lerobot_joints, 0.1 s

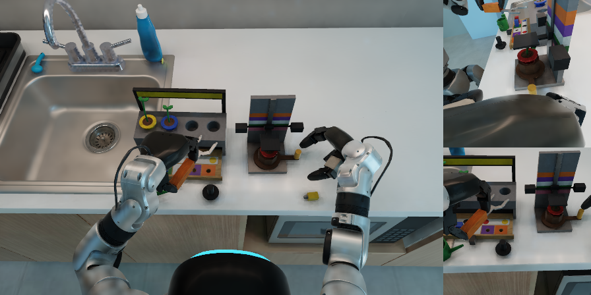R joints -44 -24 -11 34 -41 25 54, 378 -169 53, -14 88 -45, 98 5 -21, 91, tips -44 27 119, -48 130 116, -61 44 48. L joints -33 40 -21 -31 49 38 -65, 296 102 120, -18 -40 -90, 89 -46 3, 67, tips 43 47 124, 47 123 118, 60 45 47. Camera 2 -2 722, 51 4 -86, 5 -100 -2
{"right_j1.pos": -43.9, "right_j2.pos": -24.2, "right_j3.pos": -11.0, "right_j4.pos": 34.4, "right_j5.pos": -40.9, "right_j6.pos": 24.6, "right_j7.pos": 53.8, "right_grip.pos": 95, "right_thumb_x.pos": -43.6, "right_thumb_y.pos": 27.4, "right_thumb_z.pos": 119.4, "right_index_x.pos": -48.4, "right_index_y.pos": 130.3, "right_index_z.pos": 116.3, "right_middle_x.pos": -60.7, "right_middle_y.pos": 44.1, "right_middle_z.pos": 48.4, "left_j1.pos": -33.2, "left_j2.pos": 39.5, "left_j3.pos": -21.4, "left_j4.pos": -30.8, "left_j5.pos": 49.0, "left_j6.pos": 38.4, "left_j7.pos": -64.7, "left_grip.pos": 68, "left_thumb_x.pos": 42.9, "left_thumb_y.pos": 46.6, "left_thumb_z.pos": 123.7, "left_index_x.pos": 46.5, "left_index_y.pos": 123.0, "left_index_z.pos": 118.2, "left_middle_x.pos": 60.3, "left_middle_y.pos": 44.6, "left_middle_z.pos": 47.5}

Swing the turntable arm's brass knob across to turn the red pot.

{"right_j1.pos": -34.8, "right_j2.pos": -20.1, "right_j3.pos": -14.9, "right_j4.pos": 22.8, "right_j5.pos": -37.7, "right_j6.pos": 21.5, "right_j7.pos": 49.3, "right_grip.pos": 100, "right_thumb_x.pos": -43.6, "right_thumb_y.pos": 28.1, "right_thumb_z.pos": 119.6, "right_index_x.pos": -48.4, "right_index_y.pos": 130.1, "right_index_z.pos": 116.3, "right_middle_x.pos": -60.7, "right_middle_y.pos": 44.1, "right_middle_z.pos": 48.4, "left_j1.pos": -33.2, "left_j2.pos": 39.5, "left_j3.pos": -21.4, "left_j4.pos": -30.8, "left_j5.pos": 49.0, "left_j6.pos": 38.4, "left_j7.pos": -64.7, "left_grip.pos": 55, "left_thumb_x.pos": 42.9, "left_thumb_y.pos": 46.6, "left_thumb_z.pos": 123.6, "left_index_x.pos": 46.6, "left_index_y.pos": 123.4, "left_index_z.pos": 118.2, "left_middle_x.pos": 60.3, "left_middle_y.pos": 44.6, "left_middle_z.pos": 47.5}
